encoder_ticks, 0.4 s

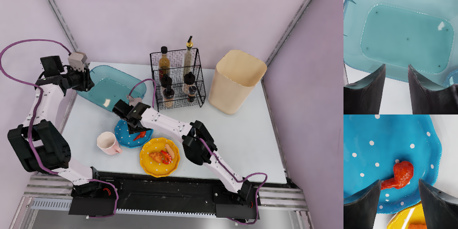R joints 61 141 129 -59 19 42, 280 144 55, 44 11 -89, 27 -96 1, 53. L joints 19 93 78 -28 25 21, 431 386 206, 78 -20 -59, -24 -97 1, 30. Camera -114 -8 864, 51 0 -86, 4 -100 2
2746,3653,3511,1373,2269,2523,53,2261,3105,2939,1731,2337,2283,30

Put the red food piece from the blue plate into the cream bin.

2736,3663,3477,1422,2268,2512,54,2261,3105,2939,1731,2337,2283,29
